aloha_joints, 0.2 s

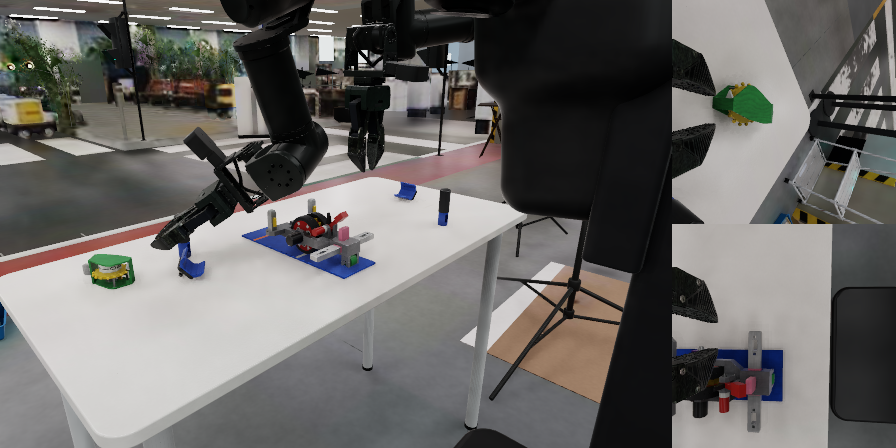R joints -94 -39 97 -111 7 -19 81, 370 -68 198, 0 0 -100, -3 100 0, 27. L joints -101 4 -159 -96 -161 -70 30, 565 308 81, 58 60 -55, 75 -66 7, 29. Camera -232 644 403, 65 -68 -34, -72 -70 0
[-1.760, 0.064, -2.781, -1.669, -2.806, -1.214, 0.525, 0.30, -1.638, -0.681, 1.695, -1.940, 0.130, -0.327, 1.422, 0.28]

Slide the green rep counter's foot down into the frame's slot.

[-1.711, 0.033, -2.818, -1.594, -2.815, -1.195, 0.549, 0.32, -1.646, -0.680, 1.702, -1.940, 0.130, -0.328, 1.420, 0.29]
